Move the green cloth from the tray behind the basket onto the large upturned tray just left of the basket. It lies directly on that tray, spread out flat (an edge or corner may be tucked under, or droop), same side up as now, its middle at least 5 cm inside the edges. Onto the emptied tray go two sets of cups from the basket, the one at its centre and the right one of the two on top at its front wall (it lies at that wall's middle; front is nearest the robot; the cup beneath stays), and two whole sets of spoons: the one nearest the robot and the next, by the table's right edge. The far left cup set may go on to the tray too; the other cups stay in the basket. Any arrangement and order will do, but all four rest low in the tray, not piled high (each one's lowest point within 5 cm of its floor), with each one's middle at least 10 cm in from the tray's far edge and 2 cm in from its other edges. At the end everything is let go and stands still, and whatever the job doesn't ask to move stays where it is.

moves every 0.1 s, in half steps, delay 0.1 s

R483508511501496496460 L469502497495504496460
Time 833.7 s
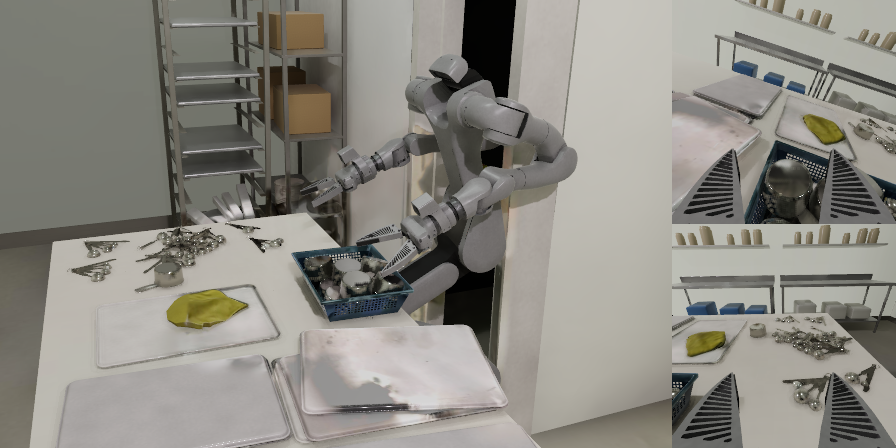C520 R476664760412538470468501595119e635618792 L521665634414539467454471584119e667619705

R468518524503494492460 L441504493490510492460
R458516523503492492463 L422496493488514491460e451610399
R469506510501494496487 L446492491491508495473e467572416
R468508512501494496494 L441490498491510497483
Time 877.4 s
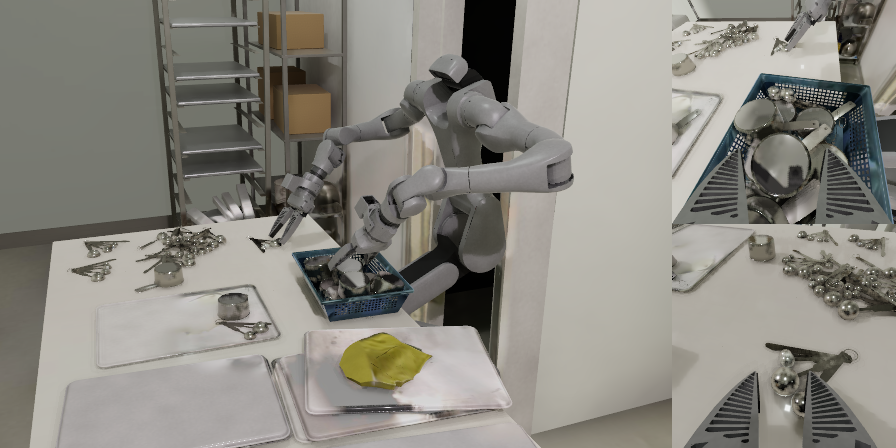C520 R451701763447577464443500582063e559629842 L509681663461575554585507552105e621585605

R494512500 L477498498
R496502501 L484492496
R496500501500500500460 L494498498499500502460
R497500501500500500460 L498498499500500500460
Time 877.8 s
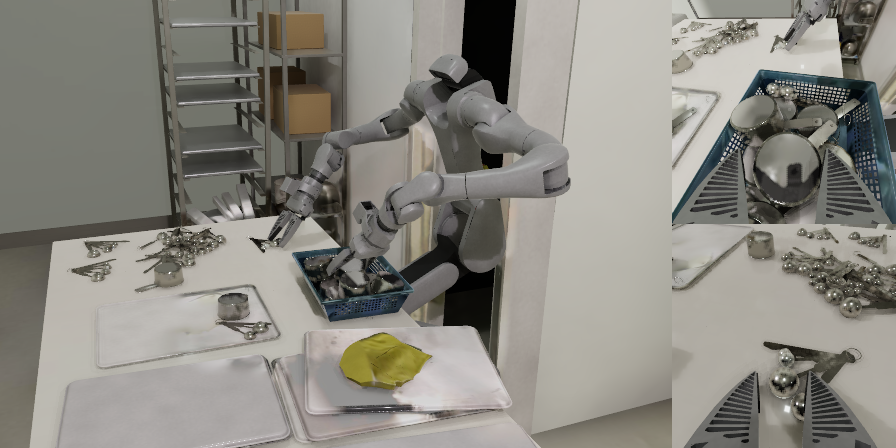C520 R450704762447577464444500583063e559629842 L507685664461575554585507552105e619588604

R497502501500502500460 L498498499500500500460
R497502501500502500466 L498498499500500500460
R500500500500500500466 L500500500502500501460
R500502500500500500466
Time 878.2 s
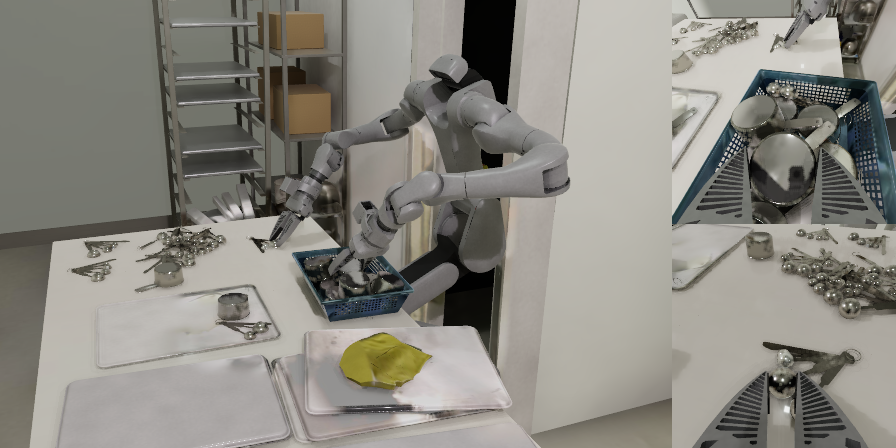C520 R449703762447577464444500583035e559629841 L507685664461575554585507552091e619588604

R500490500504500506490 L501482498
R499478502508500513490 L502464494
R503468499508500513490 L505450493e528532506
R504466499505500510490 L506446494e528538506
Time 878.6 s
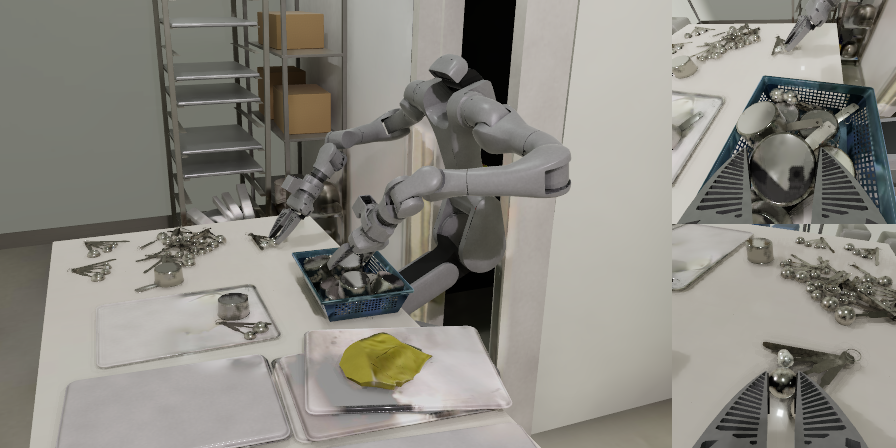C520 R448700762442574467444494583035e560629842 L507680663461575554585507552091e620589605

R504472501 L492442497
R506486502 L494456500
R506490502 L499468504
R504490499 L501474504e504526501
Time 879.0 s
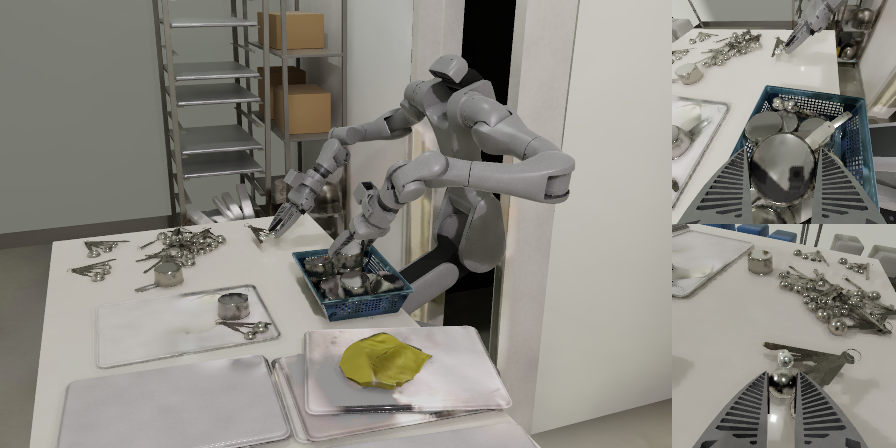C520 R448695763439573468444490582035e561629842 L507670662461574554585507552090e624593605

R504492499 L501478503e504532501
R504494499 L494476500
R502494501 L496484499
R504494499 L498488499
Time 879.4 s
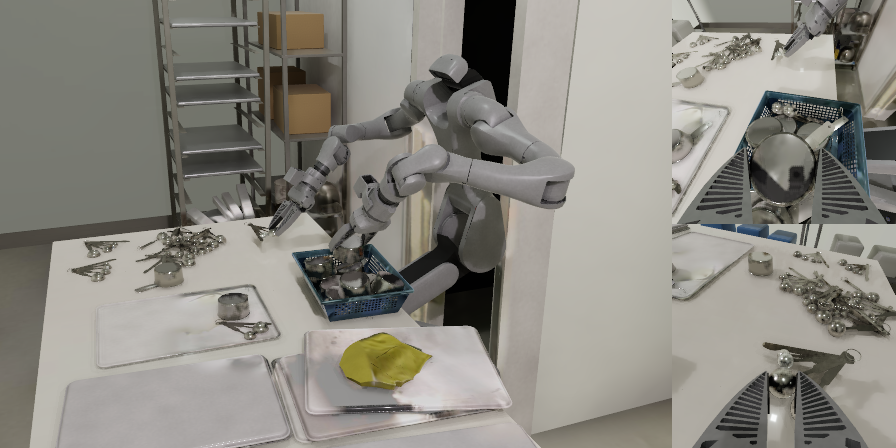C520 R448693763440573468444490582035e561629842 L508667663461574554585507552090e624596606

R504496499 L499488502
R504496499 L499486502e497514501
R504496499 L499486502e497516501
R504498499 L496490499
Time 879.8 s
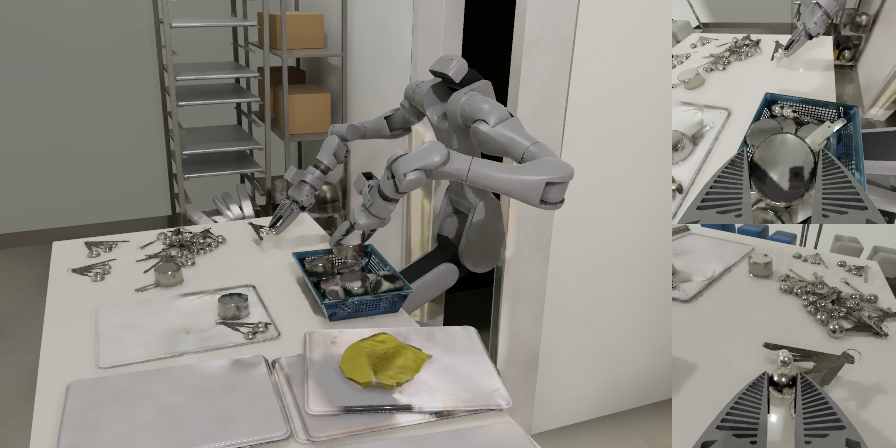C520 R448693763439573468444490582035e561628842 L508665663461574554585506552090e624596606

hold
hold
hold
hold
hold
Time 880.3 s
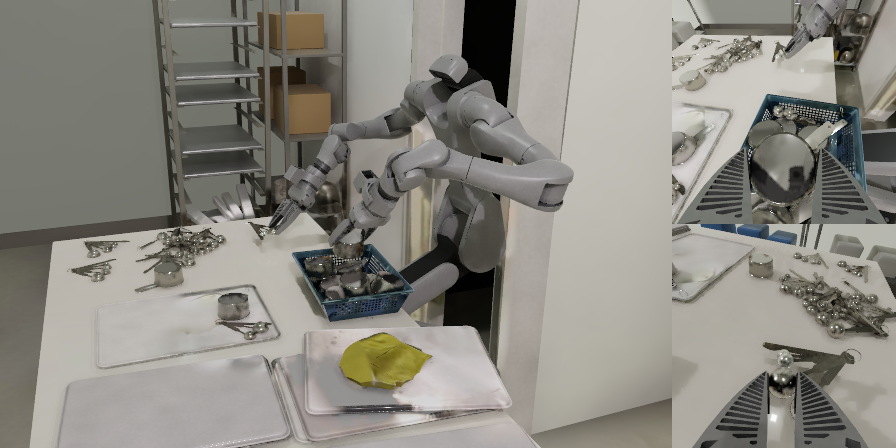C520 R449692762440573468444490582035e560628842 L507664663461574554585507552090e624597606

hold
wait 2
R492488476500496500490 L473496486498492499490
R484478451500492500490 L446490472498482499490
R471466439501492503490 L431482460497478501490
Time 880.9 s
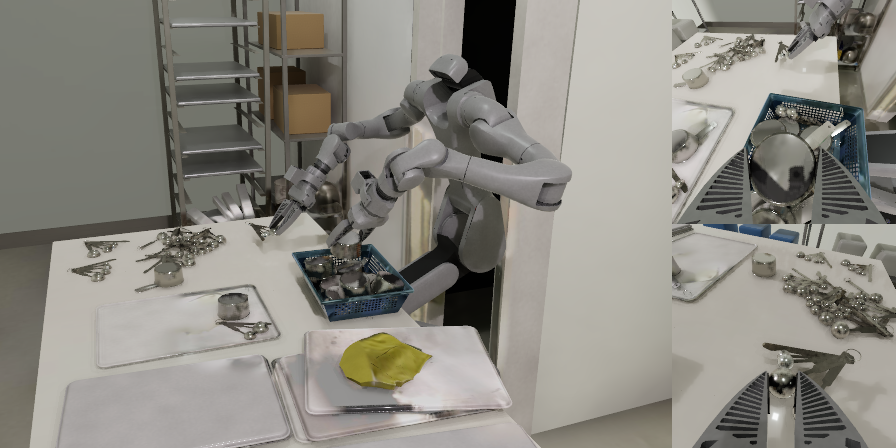C520 R449692761441573467443491582035e559628842 L506664663460575553584507554090e623597605

R473472463501496503490 L455484471497486503490e476516496
R471468462501494504490 L453486470497486503490e474528495
R476472449501492503490 L441490474499482502490
R469464440501490503490 L426482463499478504490
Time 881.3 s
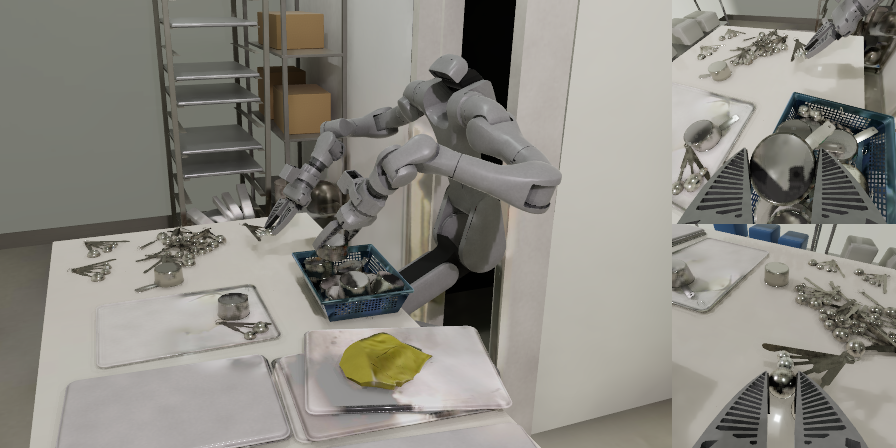C520 R447688749443574464439491579035e547628840 L495663656454576546576507565090e616598604

R466466464501494504490 L450482473499484504490
R464464464500494506490e455512473 L450486473499484502490e467526497
R475476446499492502490e448520462 L444500473500482500490e454532498
R466466435499492504490 L426492463499478504490
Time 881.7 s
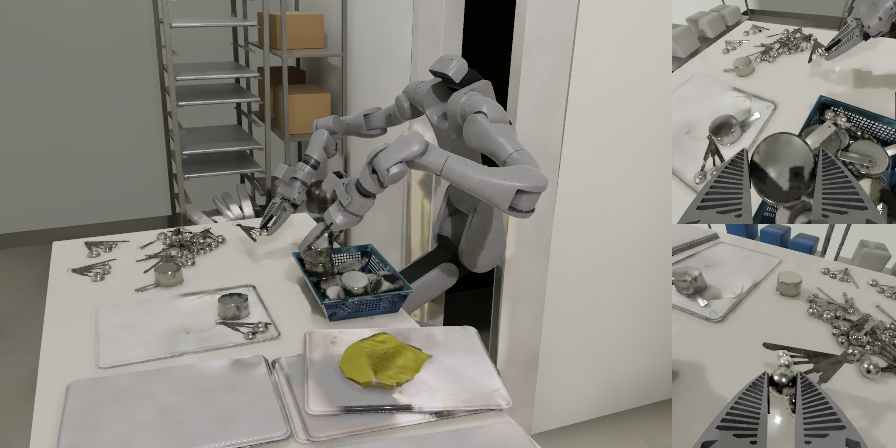C520 R444685741445574462435491575035e537627837 L486663651449576540569508572090e610601603

R466466458498494506490 L448492473499486504490
R467470456499494504490 L450494473499486504490
R474484444499492502490 L442506466497480501490
R465472432499490504490 L433504463499478502490
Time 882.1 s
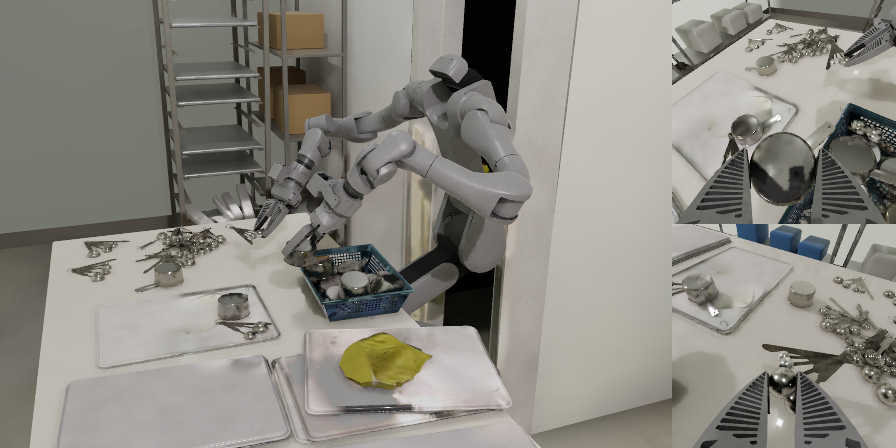C520 R441683730448574458430491571035e527630829 L473663645443576531558510581090e600605602

R470474455499494504490e458492474 L453496477499486502490e467498499
R470478453499492504490e460488475 L453500477499486502490e464496500
R469484444499490504490 L442504466497480501490
R465482432499490504490 L434504465499478502490
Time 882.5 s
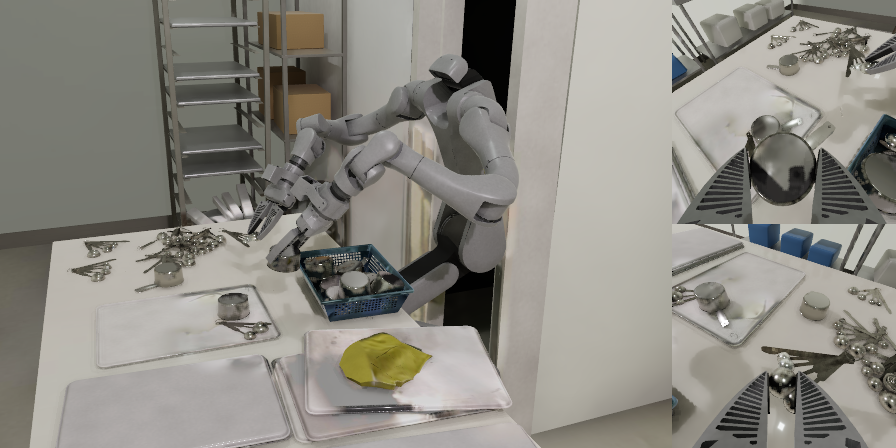C520 R437681719451574455426491566035e519631822 L463665639439576523547512587090e592608603

R475484453499494502490 L454500479499486502490
R477486453499492502490e466486475 L454502479500486500490
R474496442499490502490e462484469 L443510469498482499490e452500510
R463484433496490505490 L434506465499478502490e447496511
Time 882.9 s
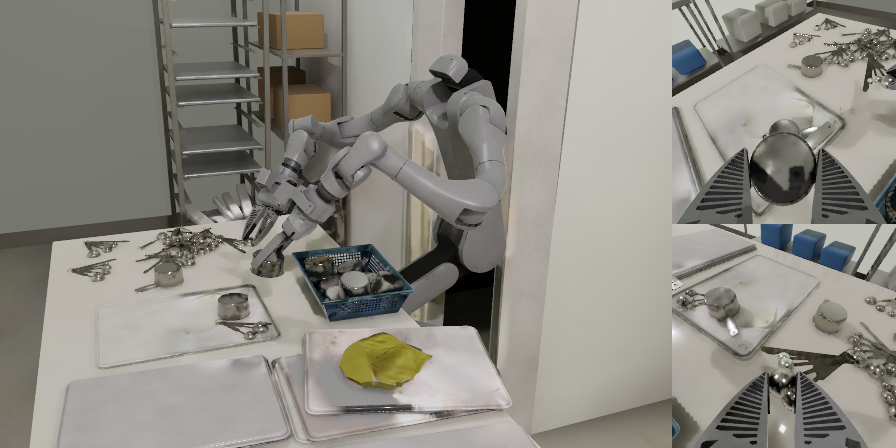C520 R435682708454575452421491561035e512631814 L452666633437576514536513592090e582611605

R470480453496494505490 L454498479499486502490
R477490453499494502490 L456504482500488500490
R474502442499492502490 L446512474500482500490
R472502430499490502490e465484455 L437512469499478502490
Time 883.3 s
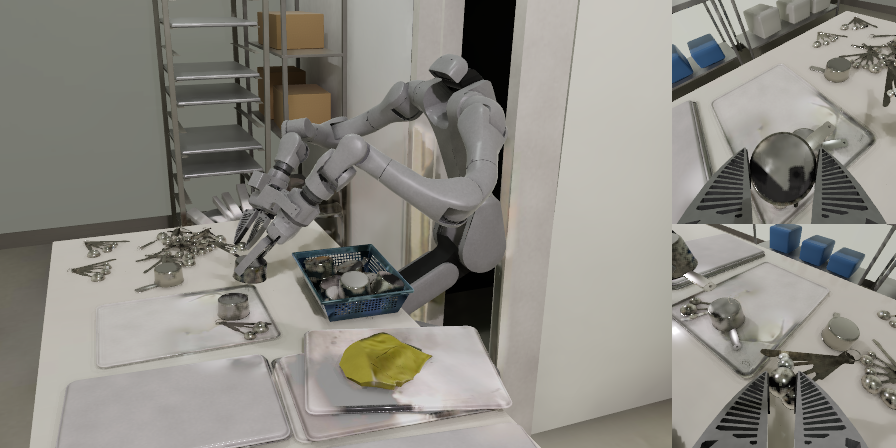C520 R430681700456574449419491557035e507630807 L443667628435576507527514595090e575611607

R477494453499494502490e473480475 L459508485500488500490
R468488454496494505490 L460516488500488500490
R470504442499492504490 L449522471499482502490
R473512433499492502490 L439530474500480500490e451494523
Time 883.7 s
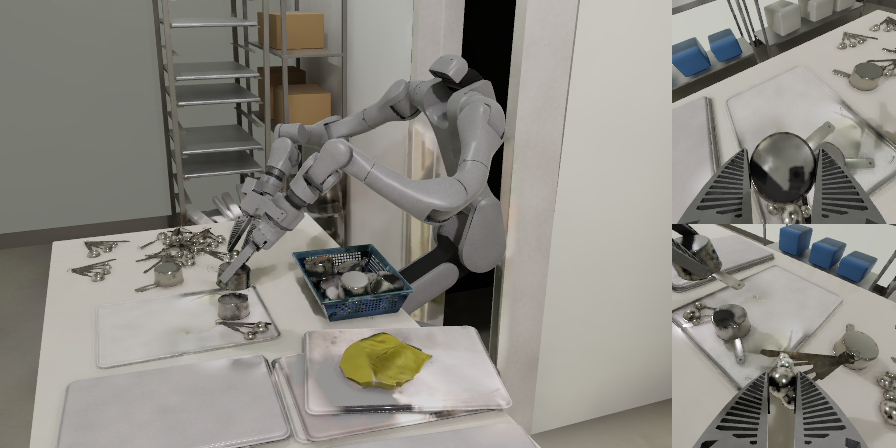C520 R427684688459574447415491552035e502628800 L432670621434575497513515598090e565612611

R477498453497494503490 L458520487500488500490e467482509
R480506456497494501490 L458514481499488502490
R474520448499494502490 L453530472499484502490
R472520437499494502490 L448542475499482502490
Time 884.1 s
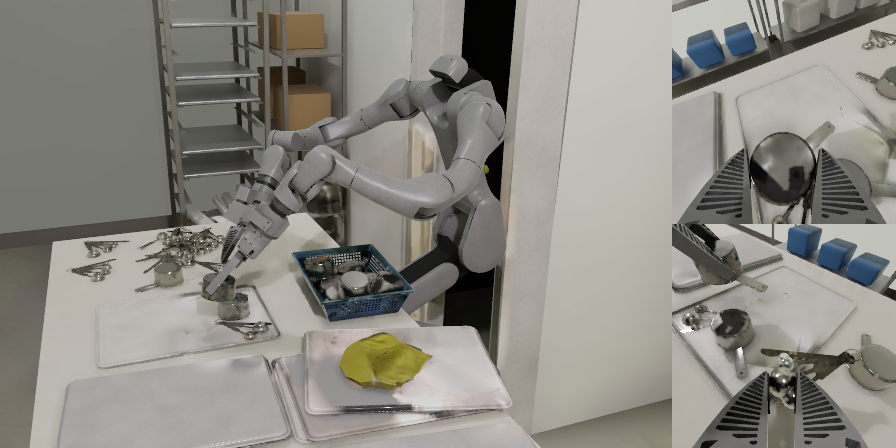C520 R424688678462574444413491548035e499628792 L423676616435576490502516599090e557611616

R480506455 L462526486499488502490
R480510455499496504490 L469530491499492502490
R477522451499494504490 L468538482497490501490e472486518
R480520450499494502490 L472540483498490499490e470484519
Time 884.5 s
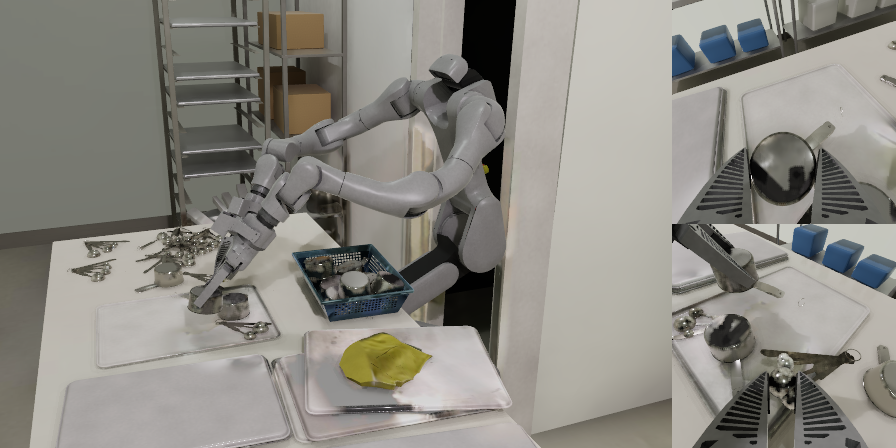C520 R420693669464574443411491545035e498628783 L416683613436575483494516598090e551612621

R479510458 L472522483499492502490
R484512469 L482522491
R489514479499496502490 L490524498
R490514486 L494522498
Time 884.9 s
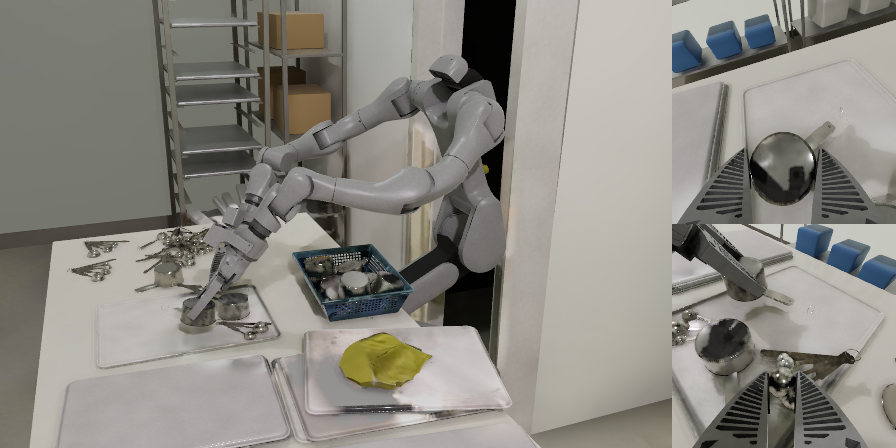C520 R418697662465574442410491543035e498627775 L412689611437575480490517598090e547610624

R489508490 L496520499
R491506490 L496516499
R493506491 L498514499
R492504493 L499514497
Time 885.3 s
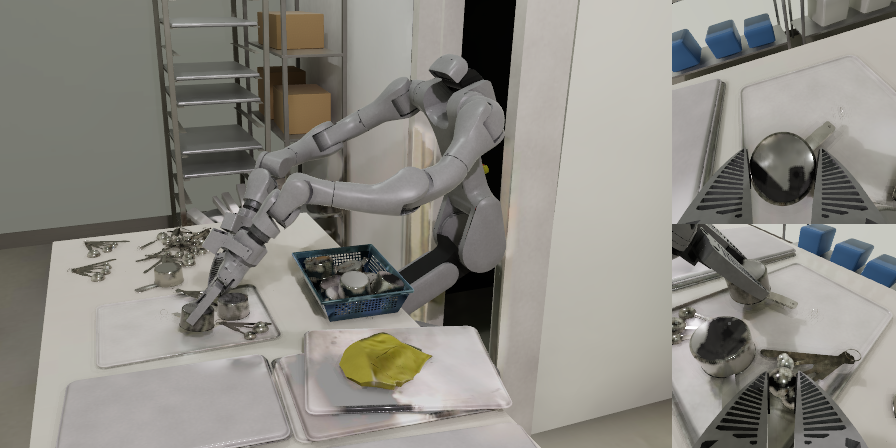C520 R417700660466574442410491542035e498627772 L411692611437575480489517598090e546610625

R492504493 L499514497
R492504493 L499514497
R492504493 L498512499
R493500495499498502525 L500508500500498500520
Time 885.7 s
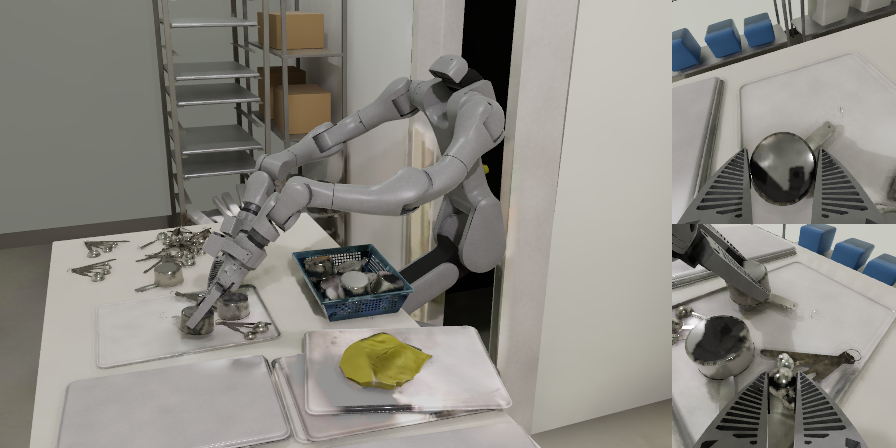C520 R417702659466574442410491542035e498628771 L411695610437575480489517598090e545610625

R494496500499498502525 L500504500500498500520
R493494502501498503522 L501504498500498500518
R493496502 L503504497500500500505
R494496500 L503504497
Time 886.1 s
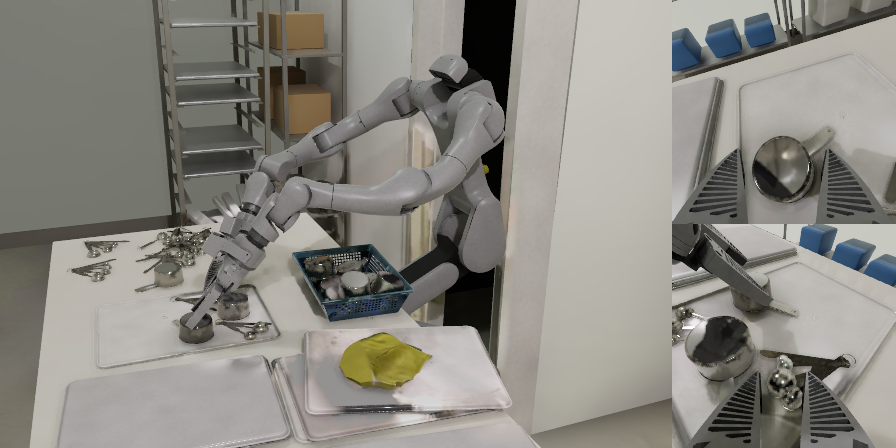C520 R417702658466573441410491542056e498628770 L411695611437575480489517598107e545611626

L503506497
L500504500
L503504499
hold
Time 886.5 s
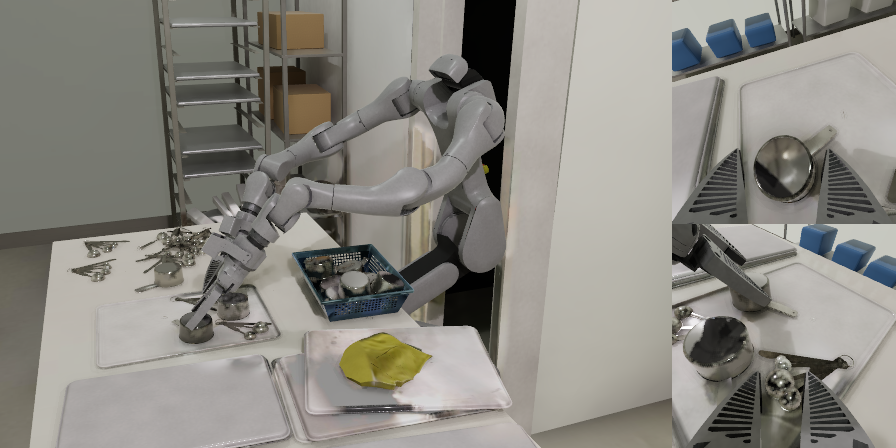C520 R416702659466574442409490541056e498627770 L411695610437575480489517598108e545611626

hold
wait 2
R502464505497500503500 L503462503499500504500
R505428510492500505500 L509426505499500508500
R511410523487502506500 L523410502495500513500
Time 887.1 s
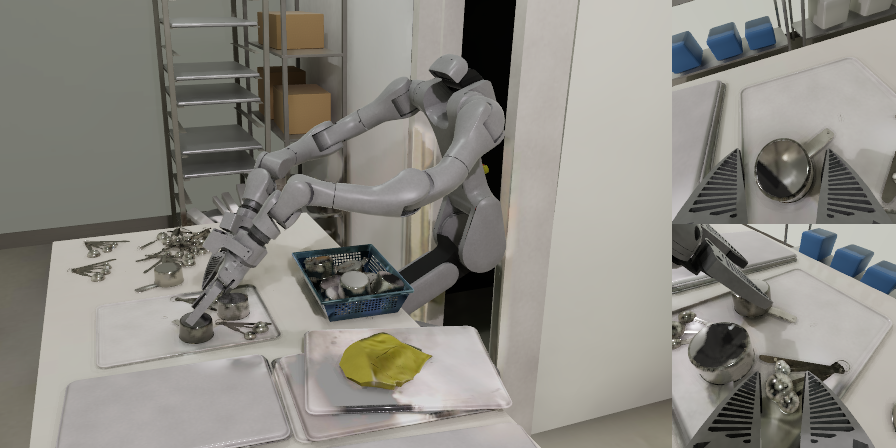C520 R416696658464571440409489541056e498627773 L411690611435573480489517598108e548612624

R517416534485502505500 L533412503493500514500
R523418542482500508500 L543416509493500519500
R527418550479500511500 L547414511492500523500
R519458535487502506500e528522557 L535460509493500512500
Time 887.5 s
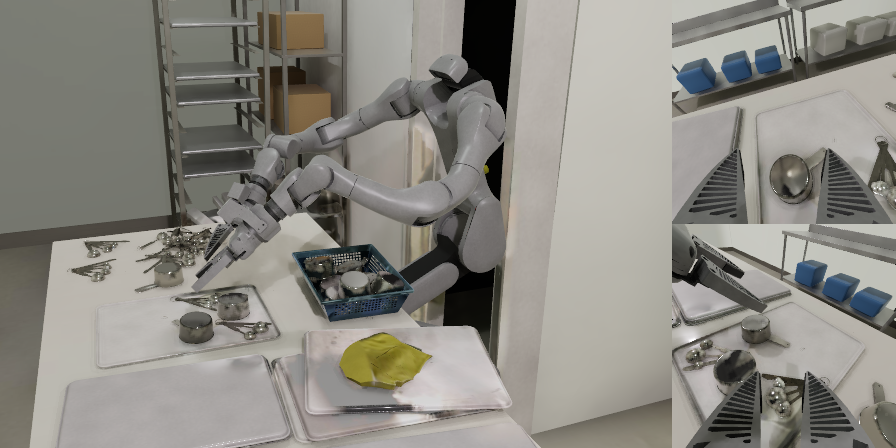C520 R419675663460560431410488542056e498627788 L416668612425562477486519597108e558618618

R508500518e516518514 L516498504
R509518505 L505506498
R506508502 L504500495
R503506503 L501500496
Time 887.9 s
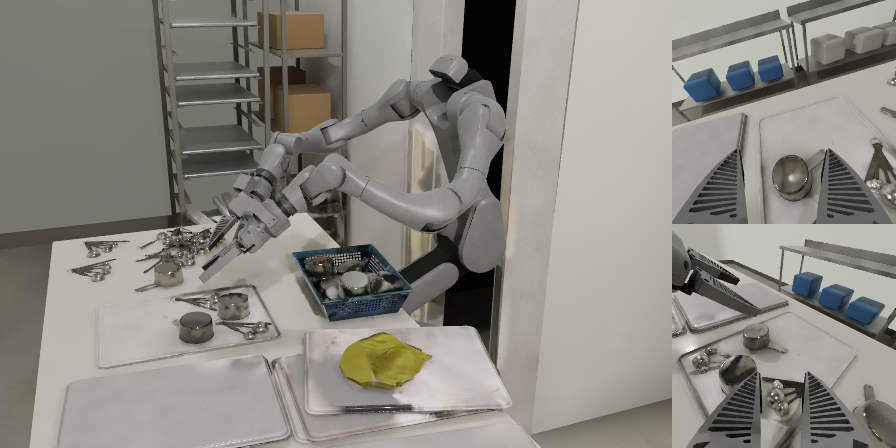C520 R420672666458557429411488544056e501630794 L419666613423559476485520597108e564622617

R503506503 L501500496
hold
hold
hold
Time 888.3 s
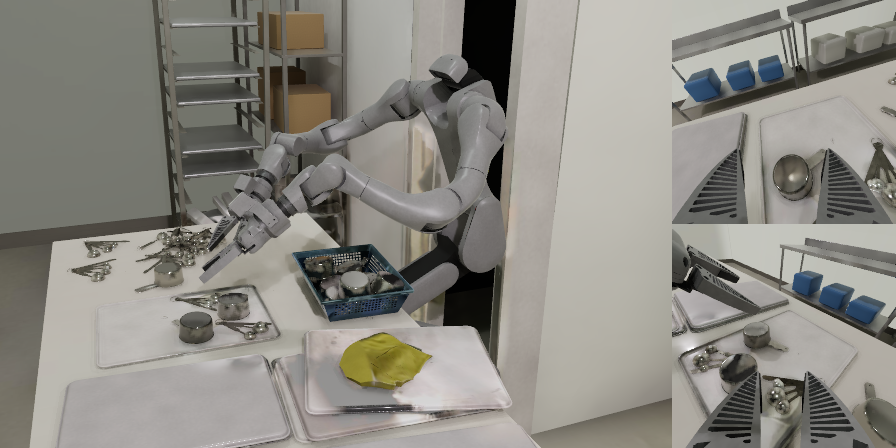C520 R421672666458557430411489544056e501630794 L419666613423559476485521597108e564622617

hold
hold
hold
hold
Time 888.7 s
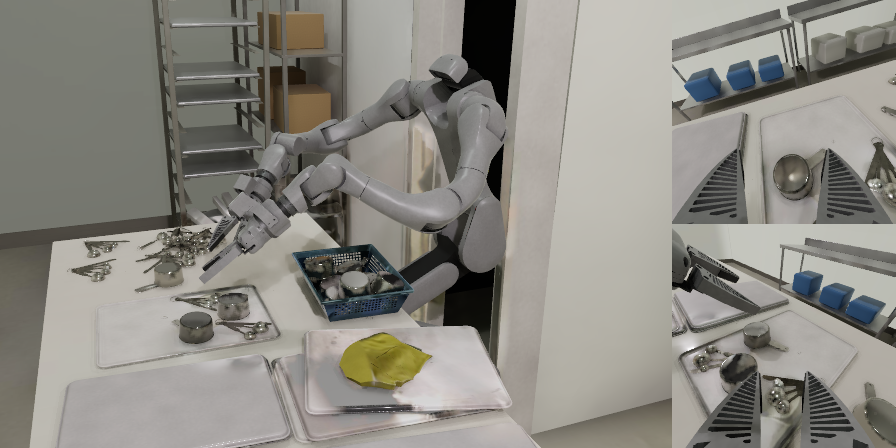C520 R421672666458558430411489544057e501630794 L419666613423559476485521597108e564622617

hold
hold
hold
hold
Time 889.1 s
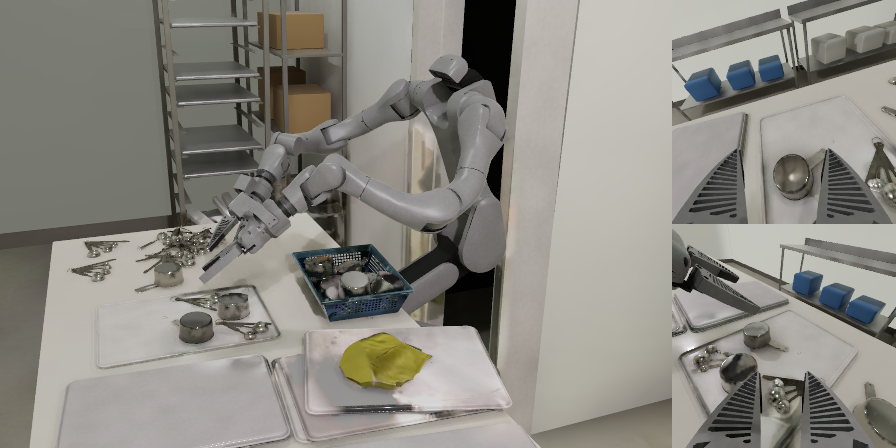C520 R421672666458558430411489544057e501630794 L419666613423559476485521597108e564622617

hold
hold
hold
hold
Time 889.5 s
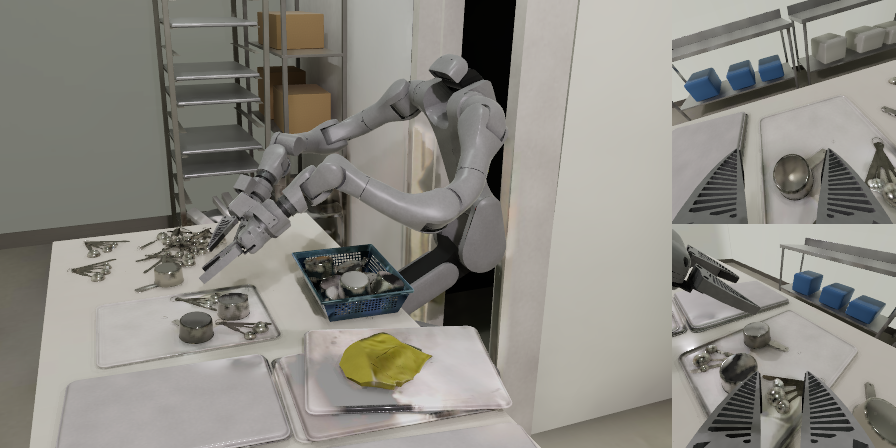C520 R421672666458558430411489544057e501630794 L419666613423559476485521597108e564622617

done
